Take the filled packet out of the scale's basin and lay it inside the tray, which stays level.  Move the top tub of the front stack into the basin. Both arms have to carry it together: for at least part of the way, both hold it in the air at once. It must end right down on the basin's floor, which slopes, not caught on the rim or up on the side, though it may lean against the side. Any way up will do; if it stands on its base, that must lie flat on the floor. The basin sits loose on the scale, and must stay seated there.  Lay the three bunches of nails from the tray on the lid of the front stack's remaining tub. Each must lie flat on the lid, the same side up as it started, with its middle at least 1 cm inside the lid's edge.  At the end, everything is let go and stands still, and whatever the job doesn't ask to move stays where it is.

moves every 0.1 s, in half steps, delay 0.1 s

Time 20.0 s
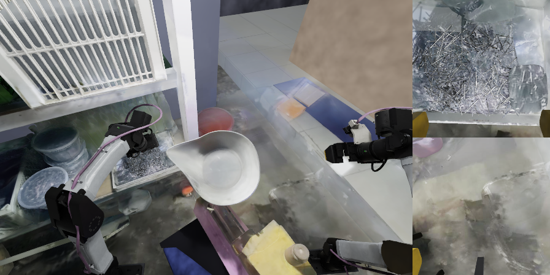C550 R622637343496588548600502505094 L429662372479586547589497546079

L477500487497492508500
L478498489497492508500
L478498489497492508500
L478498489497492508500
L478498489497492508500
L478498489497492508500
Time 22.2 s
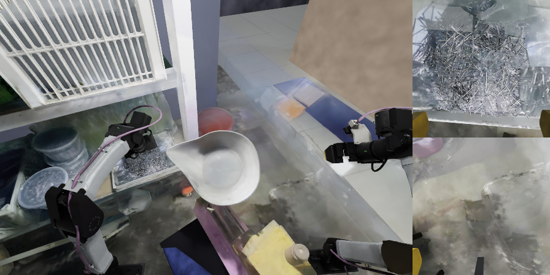C550 R622637343496588548600502505094 L426662371474585545587501548079

L466470452514488497515
L453456436521482493509
L463446459526486493500
L465446464528484492500
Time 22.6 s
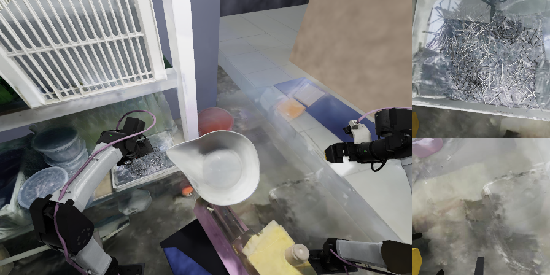C550 R622637343496588548600502505094 L421661362472585545585499553093

L464456462526484493500
L458462450525482492500
L466464461521486493500
L466456461524486494500
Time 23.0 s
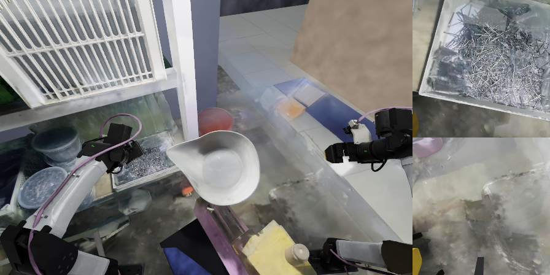C550 R622637343496588548600502505094 L414655353471581551579491560093

L465458459526486493500
L457462448525484492500
L465464459521486493500
L467462463523486492500
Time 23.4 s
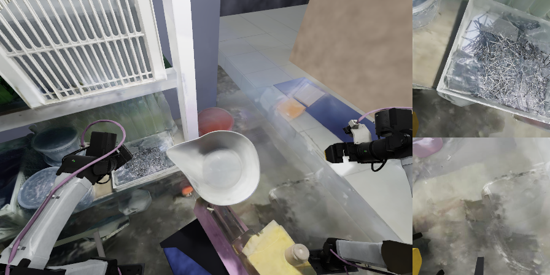C550 R622637343496588548600502505094 L407650344468576557574482565093

L464470460523488492500
L454474447523484492500
L469472462520490492500
L471472466522492491500
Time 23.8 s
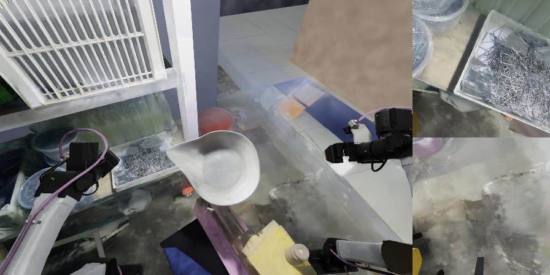C550 R622637343496588548600502505094 L399645335463571560566474570093

L465480467522492491500
L454486454524490490500
L471482470520496492500
L471478475523498492500
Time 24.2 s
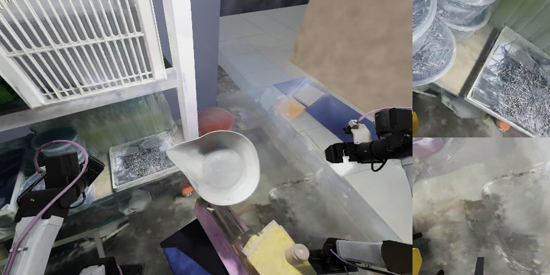C550 R622637343496588548600502505094 L391643326459567562557465575093

L465484476523498492500
L452490464523496492500
L467484476521502496500
L472478481523504497500
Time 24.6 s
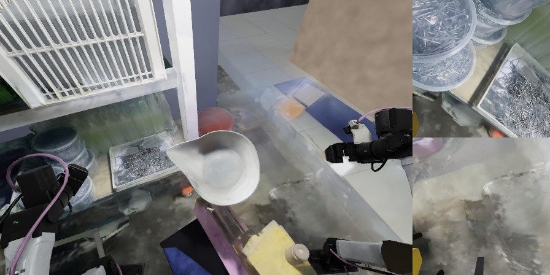C550 R622637343496588548600502505094 L380642316454562563545455577093

L467480481525504496500
L454482468527500495500
L468480483524506499500
L471476488525510500500
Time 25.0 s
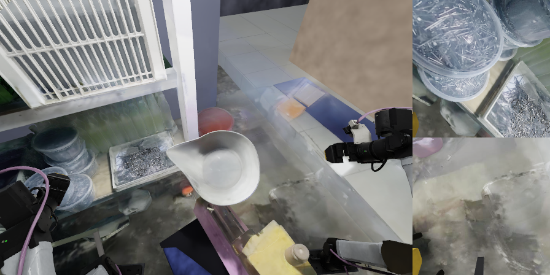C550 R622637343496588548600502505094 L373642308450559563536447577093

L468478487528510501500
L452478473530504500500
L472476490524510503500
L472478499530514502500
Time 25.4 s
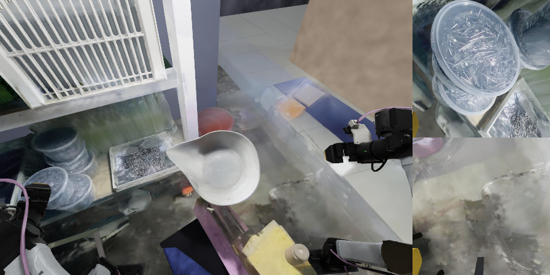C550 R622637343496588548600502505094 L363641299445554564525438574093

L462486500538512500500
L465488498532508501500
L470494511538510498500
L474494525545514499500
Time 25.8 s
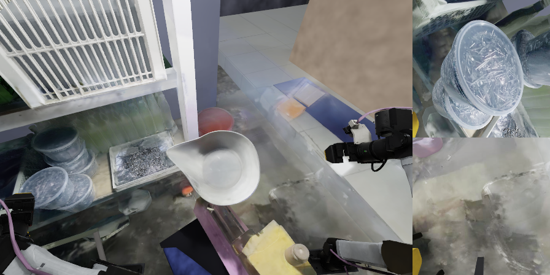C550 R622637343496588548600502505094 L357644296446548569520427566093

L469508523554508495500
L462510522557506493500
L463504528560506494500
L461496525561506495500
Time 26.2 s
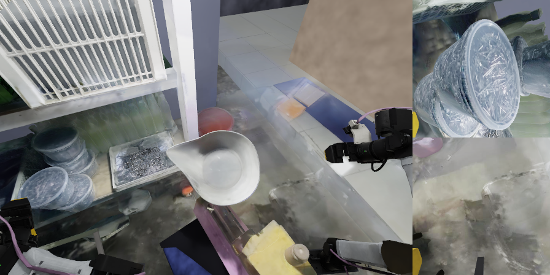C550 R622637343496588548600502505094 L353652296448539576509414551093

L464498526560506498500
L466502525560506498500
L475504526554508504500
L483496524545510508500
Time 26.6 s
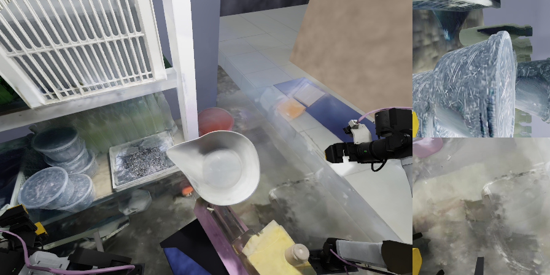C550 R622637343496588548600502505094 L347663298449526582494404527093

L489484522537510515500
L494468519528510519500
L500468518520510521500
L505474518516510521500
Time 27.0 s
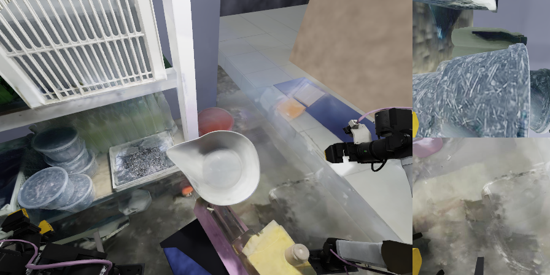C550 R622637343496588548600502505094 L344668299448515584489401511093

L507484517512512519500
L508492516509512513500
L508490516507512514500
L511490517507512514500
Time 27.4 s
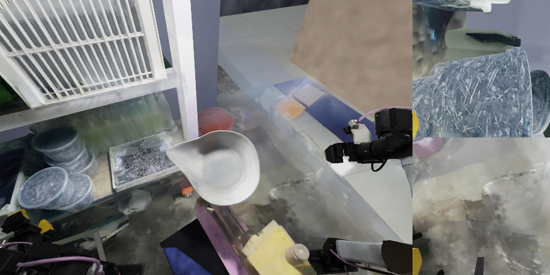C550 R622637343496588548600502505094 L342669300447510584491401506093

L511496517506512512500
L513496516506512512500
L514488513505510513500
L514482513503510514500
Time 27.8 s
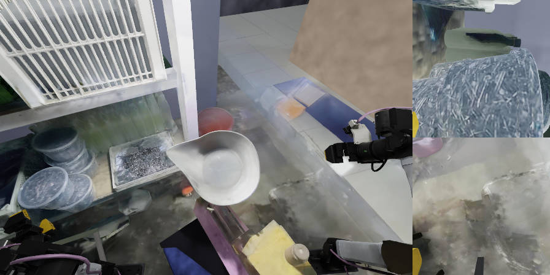C550 R622637343496588548600502505094 L342671300448508585491400503093

L514480513502510512500
L514482513502510512500
L513484511501510511500
L513484511501510511500
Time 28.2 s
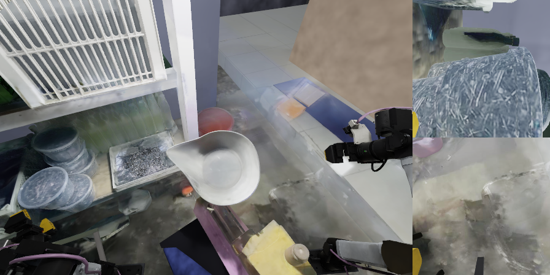C550 R622637343496588548600502505094 L342671301448507585492400503093

L513486511501510511500
L513486511501510511500
L513486511501510511500
L513486511501510511500
L513486511500510509500
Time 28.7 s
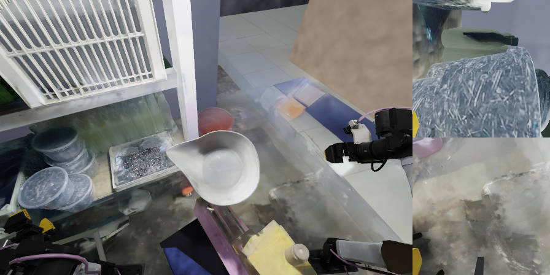C550 R622637343496588548600502505094 L342670301448506585493400503093

L512490510502508508500
L511492508501508506500
L511492508501508506500
L509494509500508504500
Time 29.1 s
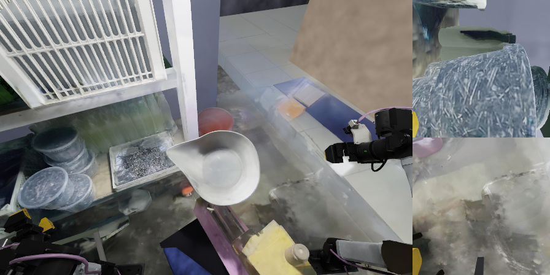C550 R622637343496588548600502505094 L343670301449505586494400502093

L508494507500506504500
L508494507500506504500
L508494507500506504500
L508494507500506504500
L508494507500506504500
L508494507500506504500
L508494507500506504500
L505494504500504504500
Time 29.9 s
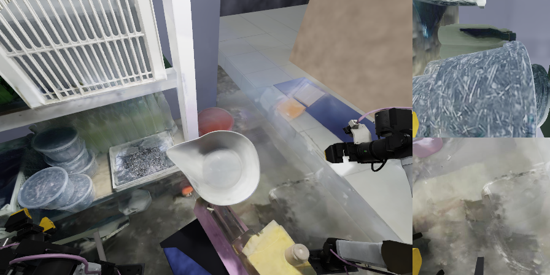C550 R622637343496588548600502505094 L343669301450505586495400502093

L504496503
L501496502
hold
hold
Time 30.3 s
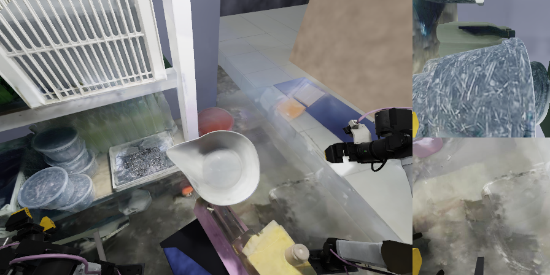C550 R622637343496588548600502505094 L343669302451504587495400502093

hold
L492502506500502504500
L481506512498502505500
L478514518
L475508522
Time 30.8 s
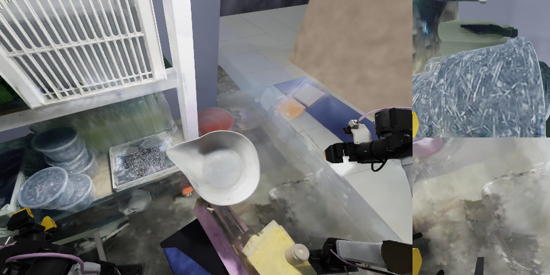C550 R622637343496588548600502505094 L343672303453505588495400503094

L475506522500498504500
L475512522499496498500
L474512523497496495500
L472514524497496495500
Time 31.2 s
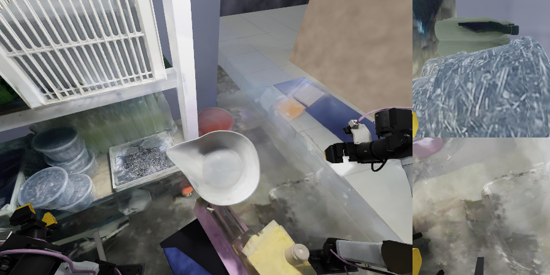C550 R622637343496588548600502505094 L341671307454503589498400502094

L470514525496494493500
L469514523496494493500
L471516522496494493500
L470516520496494493500
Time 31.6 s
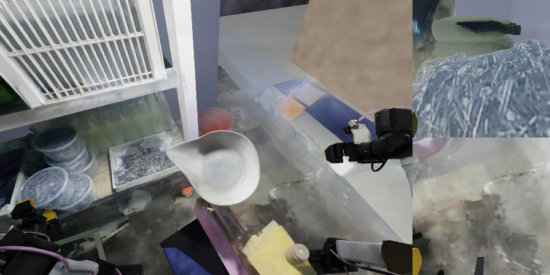C550 R622637343496588548600502505094 L339671312455503589498400502094

L473516514496492493500
L480516508496492493500
L483516502496494493460
L484516499496494493460
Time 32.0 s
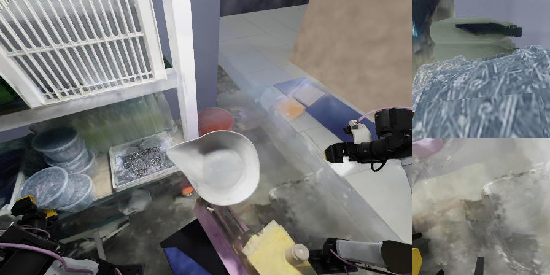C550 R622637343496588548600502505094 L338671314454503589498400502094

L484518499496494493460
L484518499496494493460
L484518499496494493460
L481490499500496504490
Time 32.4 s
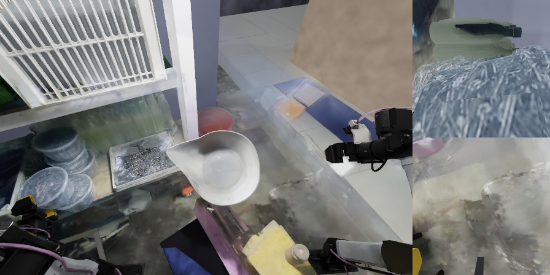C550 R622637343496588548600502505094 L337671314454503589498400502093

L481464499504496516490
L480438497508496528490
L482412496511496539490
L482414496513496538490
L483414498510496537490
L483414498510496537490
L483414498510496537490
L483414498510496537490
L484416499510496537490
L486416498512496536490
L487418498512496536490
L489418497514496536490
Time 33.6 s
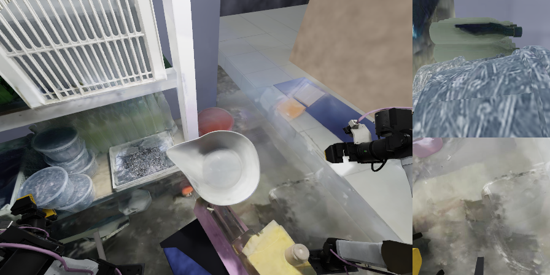C550 R622637343496588548600502505094 L337671315455503589499400503093

L489418497514496536490
L489418497514496536490
L489418497514496536490
L489418497514496536490
L489418497514496536490
L489420497513496534490
L495422498512500532490
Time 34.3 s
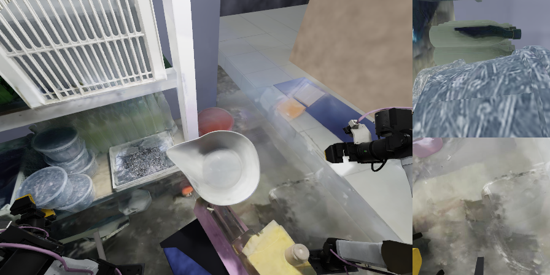C550 R622637343496588548600502505094 L336671314453503588500400504093

L502424499514502531490
L508426503514506531490
L511426503514506531490
L512426505514508531490
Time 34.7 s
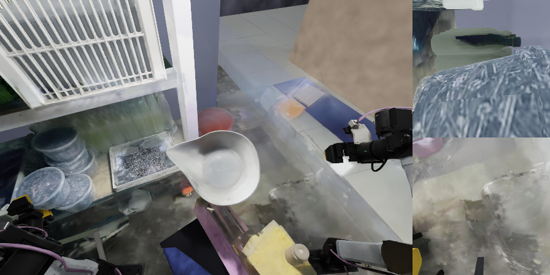C550 R622637343496588548600502505094 L334671314450503587501400504093

L512426505514508531490
L512426505514508531490
L512426505514508531490
L512426505514508531490
L511426503514506531490
L511428503514506531490
L510430502513506529490
L510432502513504529490
L509434500512504528490
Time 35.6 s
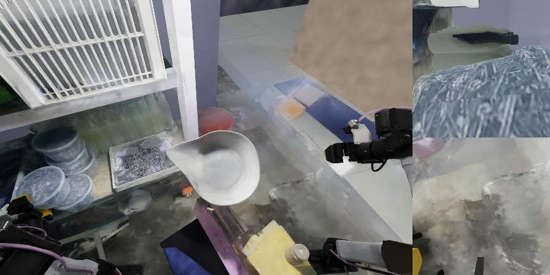C550 R622637343496588548600502505094 L334670314452502588502400504093

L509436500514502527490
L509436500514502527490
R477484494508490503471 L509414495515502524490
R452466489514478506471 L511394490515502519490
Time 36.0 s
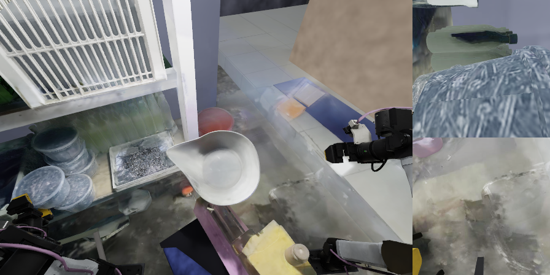C550 R622637343496588548600502505088 L334669314452502588502400503093

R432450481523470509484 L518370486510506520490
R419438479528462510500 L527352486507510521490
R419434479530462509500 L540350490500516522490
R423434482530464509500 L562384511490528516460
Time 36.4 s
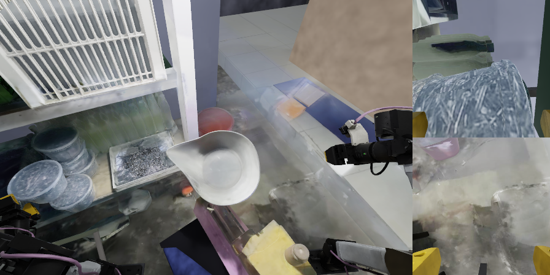C550 R612631340485582555598504520066 L335636310453482586526403494054

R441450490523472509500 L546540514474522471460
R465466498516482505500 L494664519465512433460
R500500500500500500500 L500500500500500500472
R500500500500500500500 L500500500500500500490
